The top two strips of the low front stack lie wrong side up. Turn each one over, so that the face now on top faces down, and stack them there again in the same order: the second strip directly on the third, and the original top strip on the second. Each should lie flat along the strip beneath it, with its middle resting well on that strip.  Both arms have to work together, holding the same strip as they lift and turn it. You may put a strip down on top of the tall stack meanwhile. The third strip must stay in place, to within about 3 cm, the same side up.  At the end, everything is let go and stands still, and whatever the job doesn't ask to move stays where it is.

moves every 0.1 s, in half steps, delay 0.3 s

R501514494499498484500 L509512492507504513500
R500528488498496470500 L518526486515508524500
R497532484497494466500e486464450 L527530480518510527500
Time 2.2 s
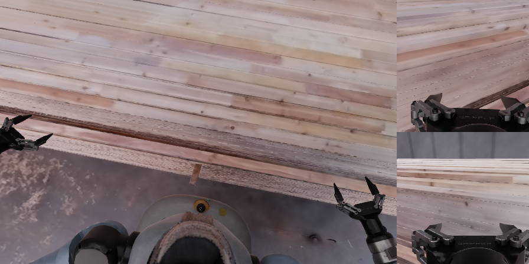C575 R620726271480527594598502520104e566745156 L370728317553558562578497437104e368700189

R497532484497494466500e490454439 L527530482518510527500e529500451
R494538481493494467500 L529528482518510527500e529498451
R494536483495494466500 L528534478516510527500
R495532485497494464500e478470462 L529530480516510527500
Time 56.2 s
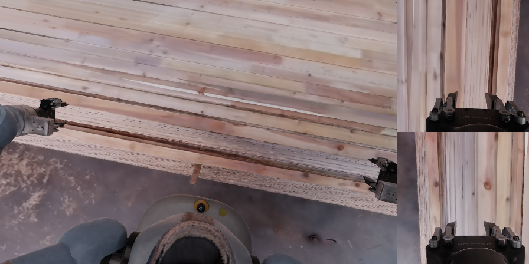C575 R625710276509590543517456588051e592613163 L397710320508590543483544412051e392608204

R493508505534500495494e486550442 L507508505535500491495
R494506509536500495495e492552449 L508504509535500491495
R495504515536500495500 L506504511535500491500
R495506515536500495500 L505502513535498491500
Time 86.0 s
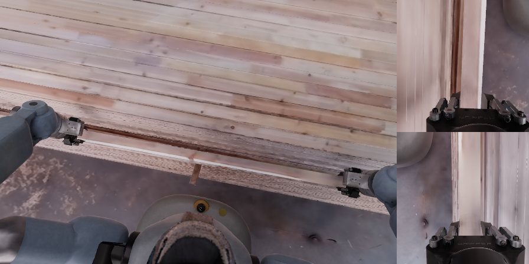C575 R623752269502599511519489598040e612617194 L396752311503599511483511402039e386612241

R501546506 L504546507
R502522508 L504524507
R499518504 L501518506
R499520506 L502520508
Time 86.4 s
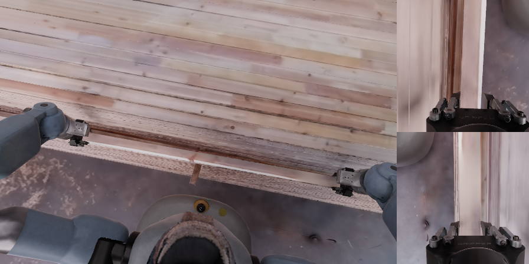C575 R623762270501600508519492598040e617623199 L396762312502600508483509402039e383617249

R499522504 L503524504
R499512504e510518500 L503512504
R499508504e510516498 L501508504
R499508504 L501510504
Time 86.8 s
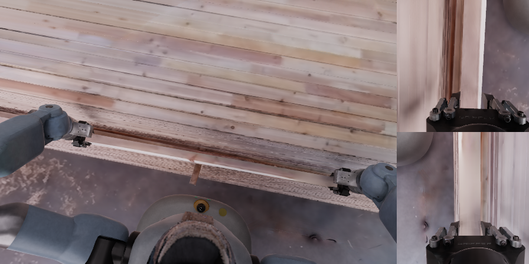C575 R624767270501600508519492598040e620627201 L396767312502600508483508402039e381621252

R501508504 L503512504
R501506504 L503506505
R499504504 L501504506
R499506504 L501506506
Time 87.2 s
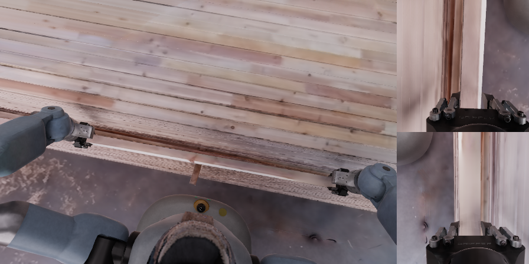C575 R624770270501600508519492598040e621629201 L396770312502600508483508402039e380622253

R499506504 L501506504
R499504504 L501504504
R499504504 L501504506
R499502504 L501504506
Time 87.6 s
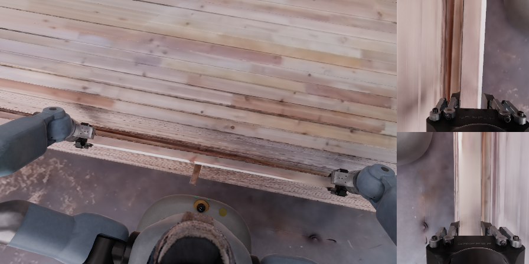C575 R624771270501600508519492598040e622630202 L396771312502600508483508402039e380624254

R499500504 L503500505
R499498506 L503498505
R499498506 L503498505
R501496506 L503498505
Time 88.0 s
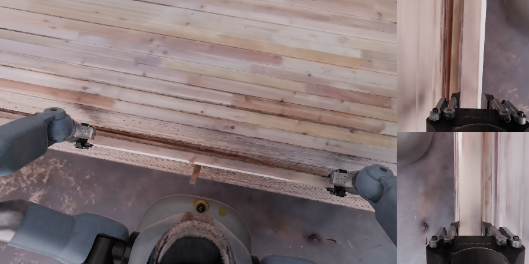C575 R623773270501600508519492598040e623631202 L396772312502600508483508402039e379624255

R501498504 L503498504
hold
hold
hold
